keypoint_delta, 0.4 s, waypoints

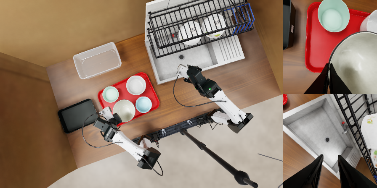R 276 1045 210, -14 76 64, 39 -55 74, 32. L -188 1158 -89, -4 92 38, 86 -16 48, 5. Camera 1306, -1 100 5, 100 1 0

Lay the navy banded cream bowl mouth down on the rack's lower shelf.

R455480520475517434525563426 L595462585507497505513495515
